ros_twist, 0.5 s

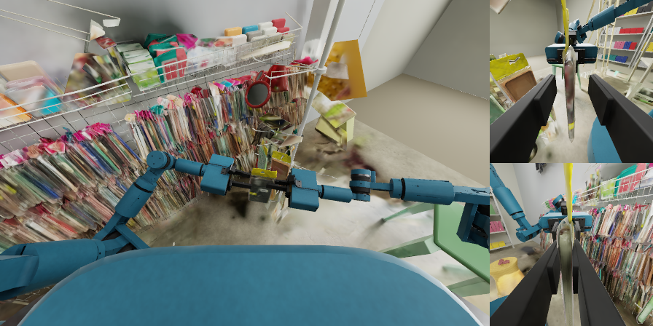R 388 -88 770, 20 98 -1, 98 -20 -1, 10. L 399 -13 771, -18 -97 -15, -98 18 0, 36. Base. Camera 63 2 1268, 65 0 -76, -1 -100 0

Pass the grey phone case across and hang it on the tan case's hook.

right_twist: {linear: {x: 0.015, y: -0.046, z: -0.009}, angular: {x: 0.00, y: -0.03, z: -0.13}}
right_gripper: {position: 0.000}
left_twist: {linear: {x: 0.000, y: 0.000, z: 0.000}, angular: {x: 0.00, y: 0.00, z: 0.00}}
left_gripper: {position: 0.036}
cmd_vel: {linear: {x: 0.000, y: 0.000}, angular: {z: -0.002}}
